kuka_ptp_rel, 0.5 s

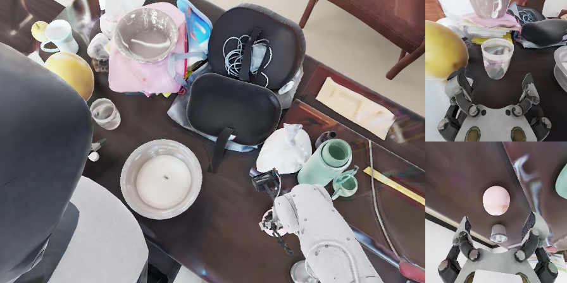R joints -148 31 121 -111 -8 -4 51, 326 -316 81, 1 1 -100, 81 -58 0, 114. L joints 133 -89 -100 -102 89 -15 32, 252 299 70, 99 -8 -15, -8 -100 0, 114. Camera 151 -205 1007, 27 17 -95, 55 -84 0

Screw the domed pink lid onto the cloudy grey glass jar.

R: PTP_REL {A1 -9.35, A2 4.24, A3 0.57, A4 5.56, A5 -1.71, A6 2.08, A7 -6.84}
R: GRIP(113.6)
L: PTP_REL {A1 -7.62, A2 0.22, A3 1.29, A4 4.36, A5 0.41, A6 0.92, A7 -3.23}
L: GRIP(112.2)
